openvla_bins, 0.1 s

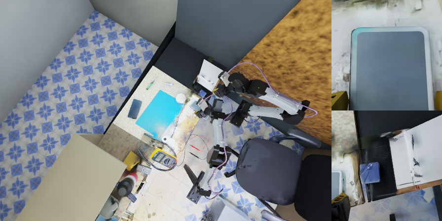R 350 -162 954, -41 -24 88, 69 -72 12, 92. L 255 -18 1119, -42 -24 87, 69 -72 13, 70. Camera 1120, 0 -17 -99

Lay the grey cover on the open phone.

128 128 128 128 128 128 255 128 128 128 128 128 128 154
